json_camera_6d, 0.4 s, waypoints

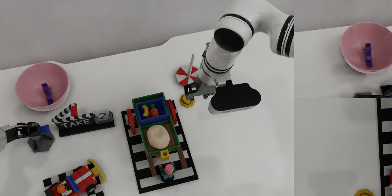R 134 -6 786, -3 33 94, -98 18 -10, 32. L -296 72 702, -4 -4 100, 100 -8 3, 59. Camera 804, 0 -46 -89
{"right": {"position": [0.134, -0.006, 0.786], "rotation": [0.198, 0.926, -0.321, -0.980, 0.176, -0.096], "gripper": 0.032}, "left": {"position": [-0.296, 0.072, 0.702], "rotation": [-0.078, -0.996, -0.047, 0.996, -0.079, 0.032], "gripper": 0.059}}

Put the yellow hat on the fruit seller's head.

{"right": {"position": [0.123, -0.030, 0.818], "rotation": [0.292, 0.936, -0.195, -0.953, 0.268, -0.140], "gripper": 0.032}, "left": {"position": [-0.296, 0.071, 0.703], "rotation": [-0.076, -0.996, -0.047, 0.997, -0.078, 0.031], "gripper": 0.060}}
